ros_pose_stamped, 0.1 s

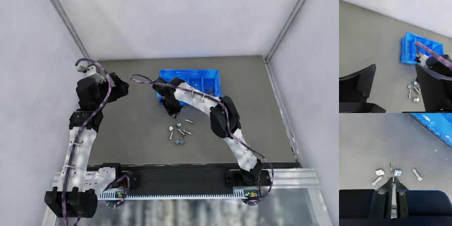R 312 30 69, 15 5 -99, 47 -88 2, 4. L 332 267 300, 92 -14 -37, 2 -92 39, 84. Camera -149 21 952, 47 3 -88, -1 -100 -4
right_pose: {position: {x: 0.3119, y: 0.0296, z: 0.0695}, orientation: {x: -0.967, y: -0.244, z: -0.080, w: 0.008}}
right_gripper: {position: 0.0042}
left_pose: {position: {x: 0.3324, y: 0.2670, z: 0.3004}, orientation: {x: 0.819, y: 0.118, z: 0.537, w: 0.163}}
left_gripper: {position: 0.0843}

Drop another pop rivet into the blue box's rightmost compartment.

right_pose: {position: {x: 0.3128, y: 0.0320, z: 0.0802}, orientation: {x: -0.966, y: -0.243, z: -0.089, w: 0.018}}
right_gripper: {position: 0.0000}
left_pose: {position: {x: 0.3324, y: 0.2671, z: 0.3004}, orientation: {x: 0.819, y: 0.119, z: 0.537, w: 0.163}}
left_gripper: {position: 0.0844}
